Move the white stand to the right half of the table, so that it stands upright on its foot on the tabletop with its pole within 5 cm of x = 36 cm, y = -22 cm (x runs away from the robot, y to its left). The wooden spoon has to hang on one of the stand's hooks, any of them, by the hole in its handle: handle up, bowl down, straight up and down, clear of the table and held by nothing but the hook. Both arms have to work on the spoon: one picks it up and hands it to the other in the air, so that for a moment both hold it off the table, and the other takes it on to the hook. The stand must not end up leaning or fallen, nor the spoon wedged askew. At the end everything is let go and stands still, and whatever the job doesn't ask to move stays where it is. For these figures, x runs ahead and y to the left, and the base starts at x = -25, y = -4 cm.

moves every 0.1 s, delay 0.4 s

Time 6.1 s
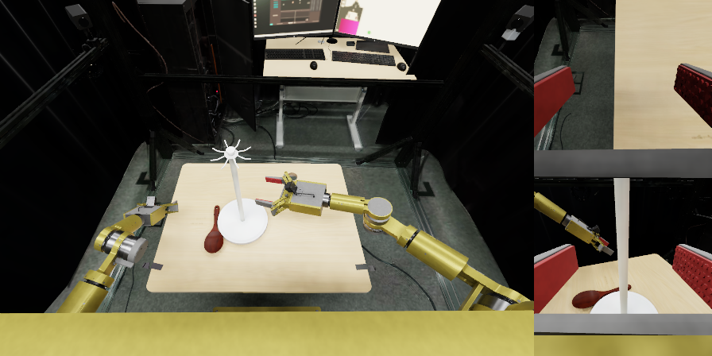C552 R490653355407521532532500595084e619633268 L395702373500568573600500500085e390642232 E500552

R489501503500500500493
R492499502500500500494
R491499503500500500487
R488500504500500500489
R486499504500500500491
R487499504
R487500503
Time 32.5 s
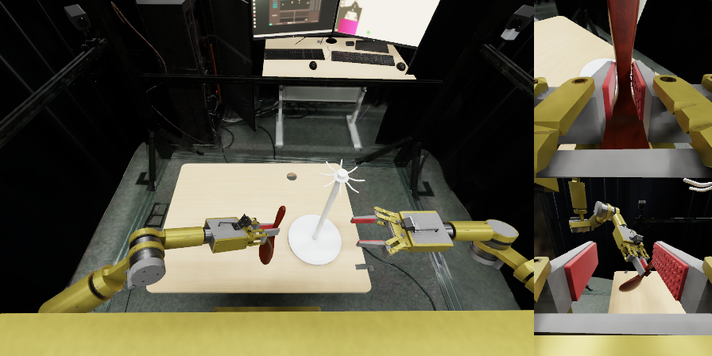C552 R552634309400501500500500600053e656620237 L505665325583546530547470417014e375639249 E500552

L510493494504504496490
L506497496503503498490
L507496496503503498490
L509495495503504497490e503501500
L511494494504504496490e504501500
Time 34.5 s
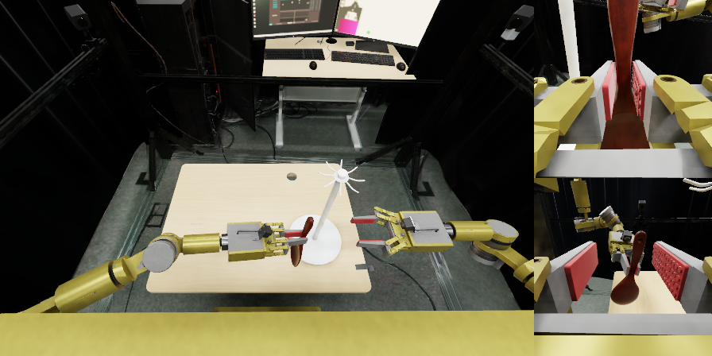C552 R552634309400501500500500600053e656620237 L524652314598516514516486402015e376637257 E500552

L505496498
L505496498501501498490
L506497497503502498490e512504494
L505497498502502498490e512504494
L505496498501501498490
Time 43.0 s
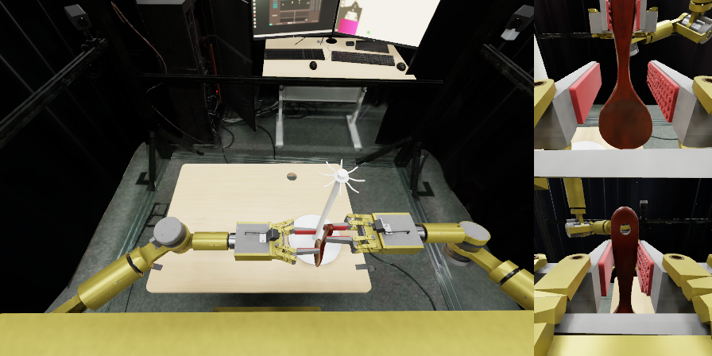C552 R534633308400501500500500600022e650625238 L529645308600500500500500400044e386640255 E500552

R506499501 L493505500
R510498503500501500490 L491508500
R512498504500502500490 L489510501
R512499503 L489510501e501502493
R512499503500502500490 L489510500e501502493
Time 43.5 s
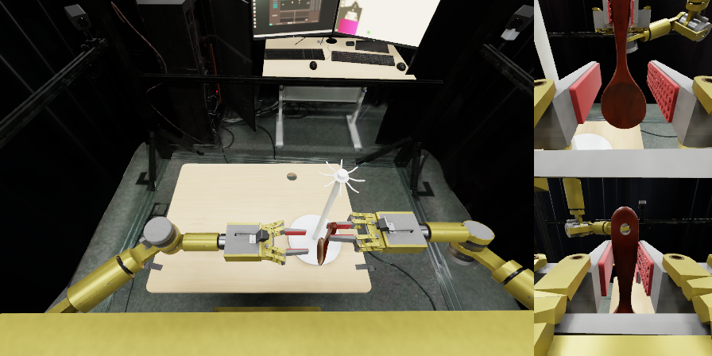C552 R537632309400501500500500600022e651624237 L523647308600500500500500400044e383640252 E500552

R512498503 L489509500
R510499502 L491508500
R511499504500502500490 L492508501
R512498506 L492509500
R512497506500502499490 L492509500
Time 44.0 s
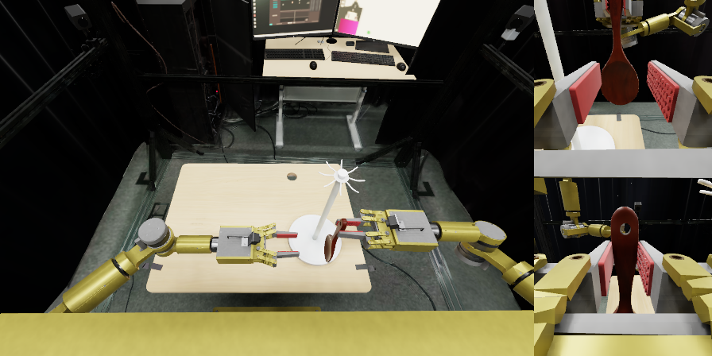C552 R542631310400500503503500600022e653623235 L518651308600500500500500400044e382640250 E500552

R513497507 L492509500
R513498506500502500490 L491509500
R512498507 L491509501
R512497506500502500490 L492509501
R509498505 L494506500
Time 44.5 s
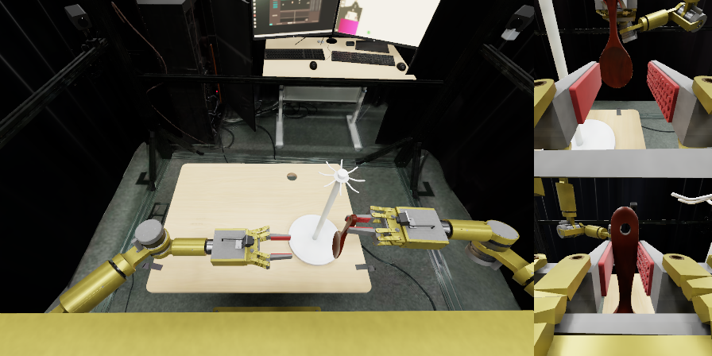C552 R548630313400501506506500600022e655621234 L514655308600500500500500400044e381640248 E500552

R508498507500502500490 L496504500
R508497510 L497504500
R508497511500502500490 L497504500
R508497512500503500490 L497503500
R508497512500503500490 L497503500
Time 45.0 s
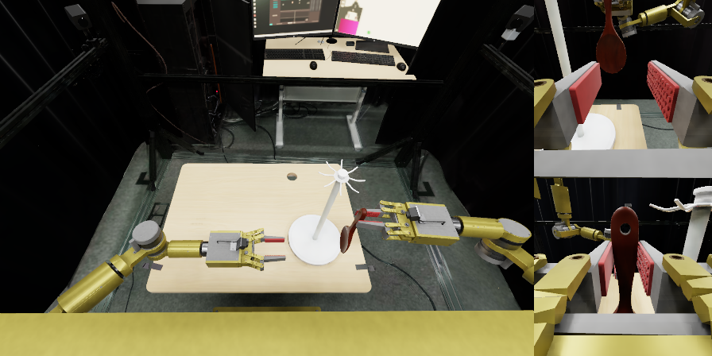C552 R554628316400501510510500600022e656620234 L510659308600500501501500400044e380640247 E500552

R508497512 L497503500
R507497511500502500490 L497504500
R506497509 L497503500
R504498508500502500490
R502498509
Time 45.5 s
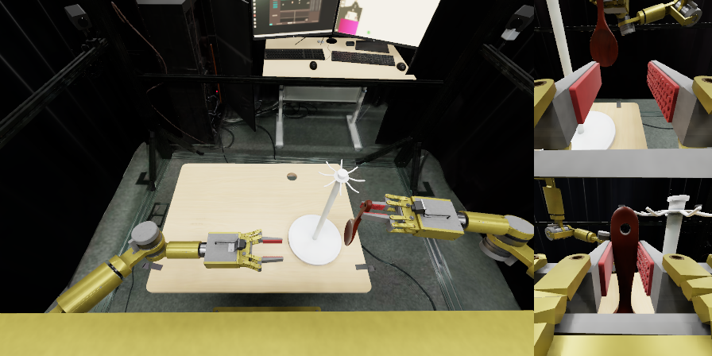C552 R558627322401501514514500599022e657619235 L508661308600500500500500400044e380640247 E500552

R502498509500502500490
R502498509
R501498507
R501498507
R501499506500501500490
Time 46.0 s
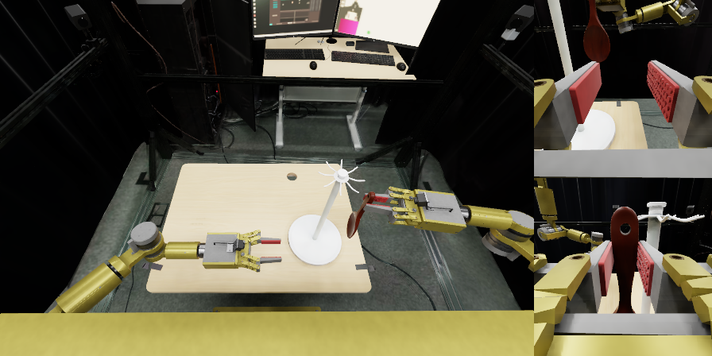C552 R560625327401501517517499599022e657619237 L507662308600500501501500400044e380640247 E500552

R501499506
R501499505500501500490
R501498505
R501499504499501500490
R501499504
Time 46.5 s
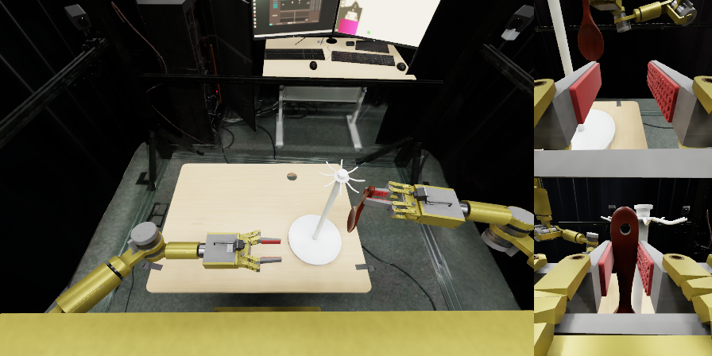C552 R561625330402501518518499598022e657619239 L507662308600500501501500400044e380640247 E500552

R501499503
hold
R500500502
R500500502500501500490
R500499503
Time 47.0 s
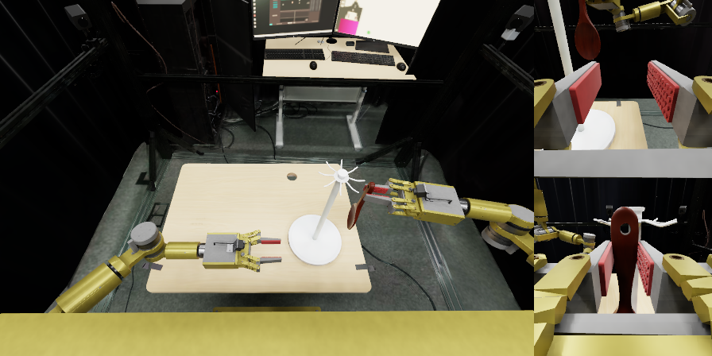C552 R561624332402501520520500598022e657618240 L507662308600500501501500400044e380640247 E500552

R501500503
R501500502
R500500502
R500500502
R500499503
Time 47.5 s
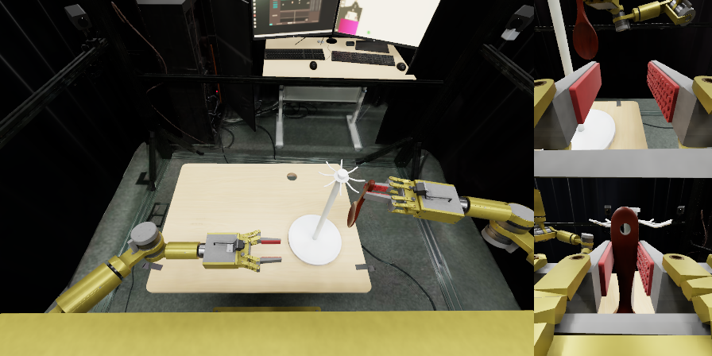C552 R562624334402501520520500598022e657618240 L507662308600500501501500400044e380640247 E500552

R500499503500501500490
R500500502
R500500502
R501499502
hold
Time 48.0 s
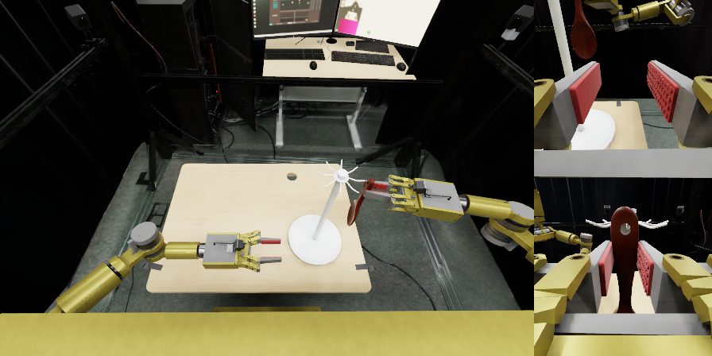C552 R562624335402501521521500598022e657618241 L507662308600500501501500400044e380640247 E500552

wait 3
R496500501
R493499502
R494498501
R495499501
R495500501
R495499501
R495500500
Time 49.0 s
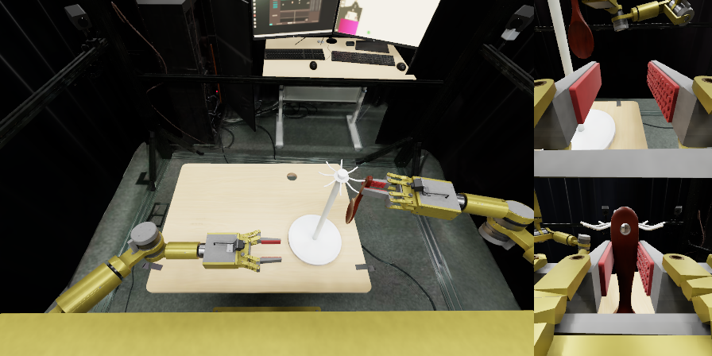C552 R561623336402501522522500598022e656619242 L507662308600500501501500400044e379640247 E500552

R495501501
R496501501
R497501500
R497501500
R497501501
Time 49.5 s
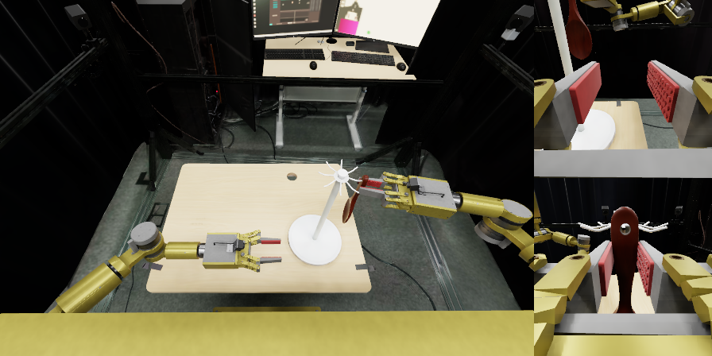C552 R558623337402501521521500598022e655619243 L507662308600500501501500400044e379640247 E500552

R497500501
R498500500
R498501500
R498501500
R497500501
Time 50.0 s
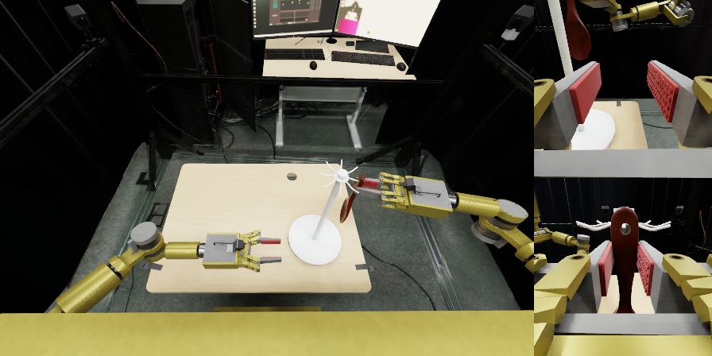C552 R556623337402501521521500598022e655620243 L507662308600500501501500400044e379640247 E500552

R497501501
R498501500
R498500500
R498500500
R498501500
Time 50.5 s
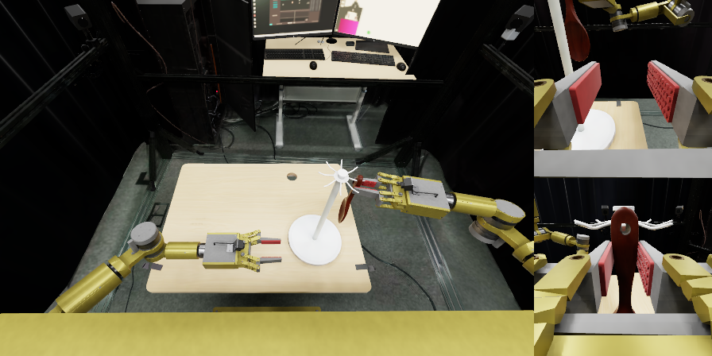C552 R555624337402501521521500598022e654620244 L507662308600500501501500400044e379640247 E500552

R498501501
hold
hold
hold
hold
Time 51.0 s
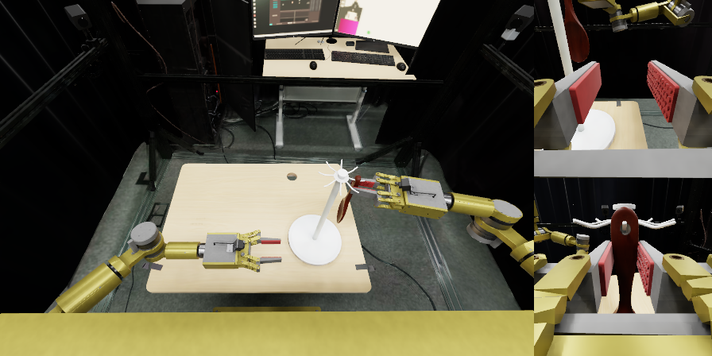C552 R554624338402501521521500598022e654621244 L507662308600500501501500400044e379640247 E500552

hold
R499500500500500500520
R499500500500500500520
R500500500500500500519
R500500500500500500507
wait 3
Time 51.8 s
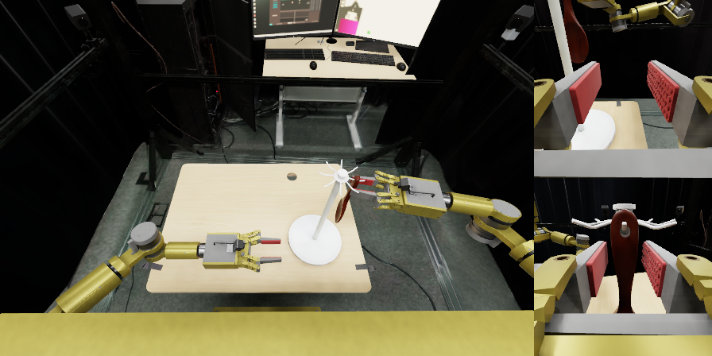C552 R554624338402501521521500598037e654621244 L507662308600500501501500400044e379640247 E500552

R505501499
R510502498
R512503497
R513503497
R513503497
R512503498
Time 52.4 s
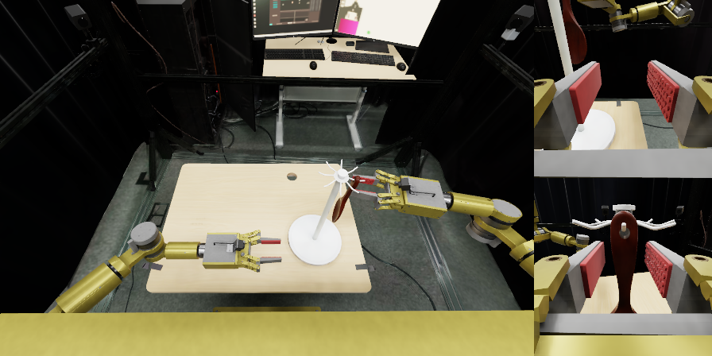C552 R555624338402501521521500598040e654621244 L507662308600500501501500400044e379640247 E500552

R511503498
R508502498
R507502499
R507502498
R508501498
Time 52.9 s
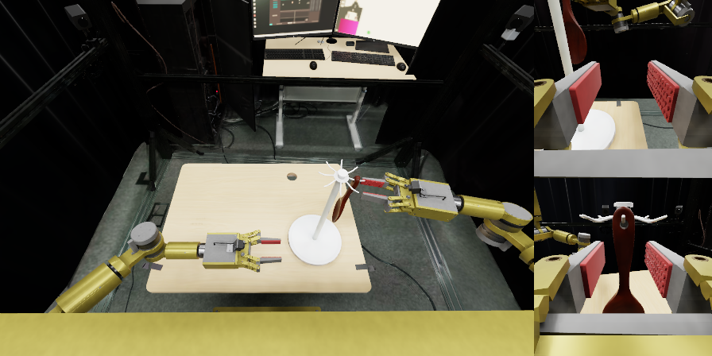C552 R561626336402501521521500598040e655619242 L507662308600500501501500400044e379640247 E500552

R507501499
R506502499
R506502499
R505501499
R504501499
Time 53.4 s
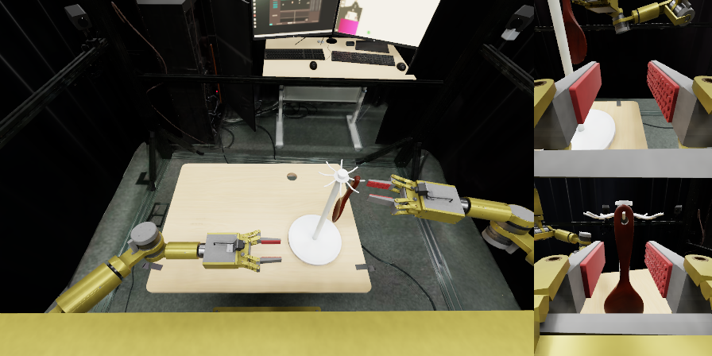C552 R565626335402501521521500598040e656619241 L507662308600500501501500400044e380640247 E500552

R504501499
R504501499
R504501499
R503501499
R503501500
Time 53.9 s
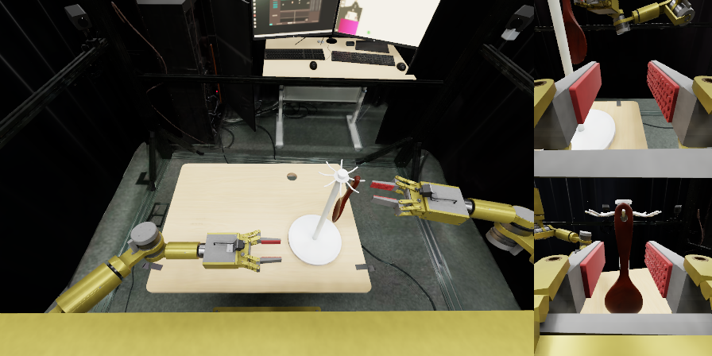C552 R567627335402501521521500598040e657618240 L507662308600500501501500400044e380640247 E500552

R502500500
R502500500
R503501499
R503501499
R502500499
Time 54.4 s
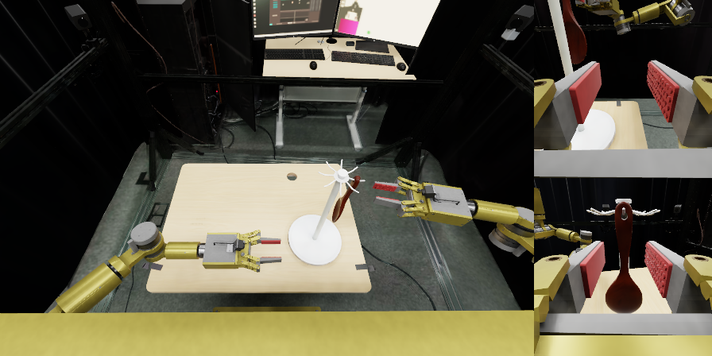C552 R569627334402501521521500598040e657618240 L507662308600500501501500400044e380640247 E500552

R502500500
R502501500
R502501499
R503501499
R503500500
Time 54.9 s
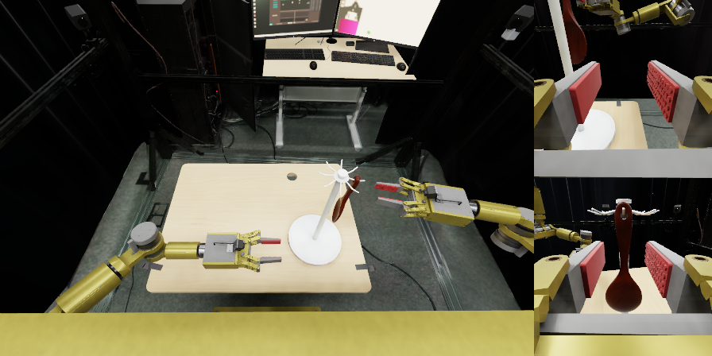C552 R570628334402501521521500598040e658618240 L507662308600500501501500400044e380640247 E500552

hold
hold
hold
hold
hold
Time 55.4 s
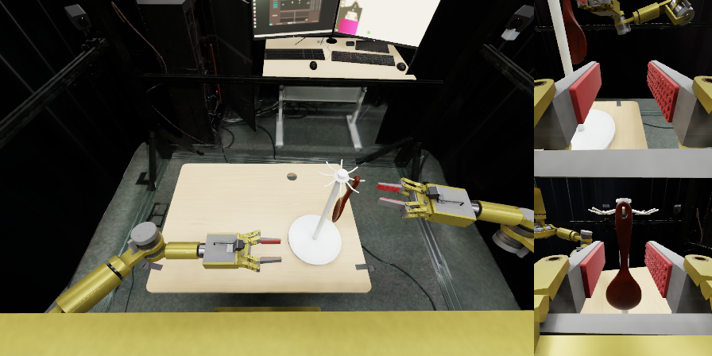C552 R571628334402501521521500598040e658617240 L507662308600500501501500400044e380640247 E500552

hold
hold
hold
hold
hold
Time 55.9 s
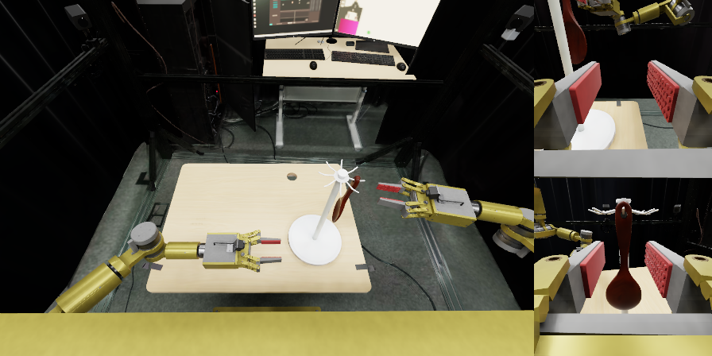C552 R572628334402501521521500598040e658617240 L507662308600500501501500400044e380640247 E500552

hold
hold
hold
hold
hold
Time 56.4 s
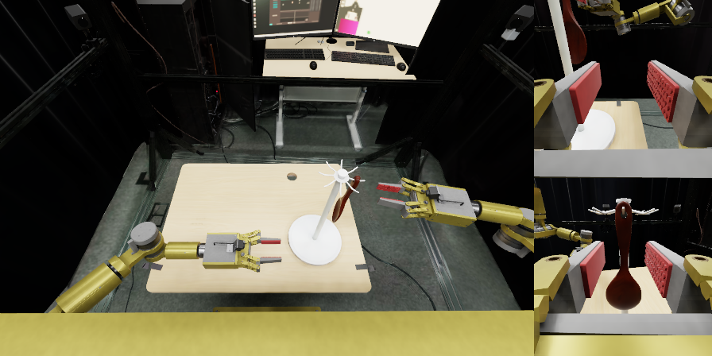C552 R572628334402501521521500598040e658617240 L507662308600500501501500400044e380640247 E500552

done
